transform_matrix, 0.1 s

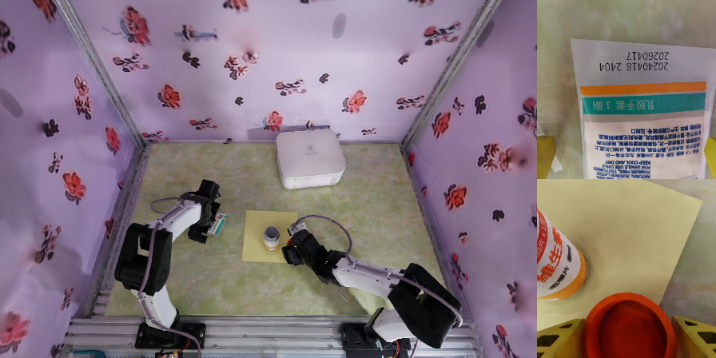R 272 -76 41, 58 29 -76, 42 -91 -2, 53. L 361 242 20, 22 11 -97, 94 -27 18, 92. Camera -83 17 985, 55 0 -83, 0 -100 0
right matrix: 0.694 0.424 0.582 0.272 0.309 -0.905 0.292 -0.076 0.651 -0.023 -0.759 0.041; gripper: 0.053
left matrix: 0.245 0.944 0.222 0.361 0.955 -0.275 0.112 0.242 0.167 0.184 -0.969 0.020; gripper: 0.092

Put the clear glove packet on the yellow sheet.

right gripper: 0.038
left matrix: 0.249 0.944 0.217 0.366 0.954 -0.278 0.115 0.239 0.169 0.179 -0.969 0.014; gripper: 0.093
